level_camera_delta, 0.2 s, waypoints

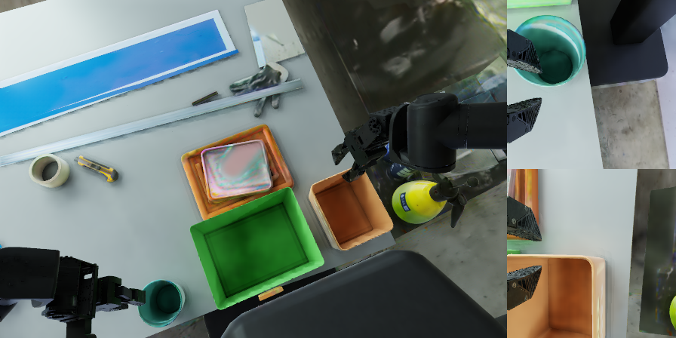R 231 842 244, -18 98 -12, 40 -4 -91, 33. L -292 854 -90, 18 96 -22, -97 14 -21, 33. Camera 986, 0 96 28, 100 0 0

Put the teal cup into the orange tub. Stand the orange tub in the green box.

R500516495499500499501 L503515495500500500501
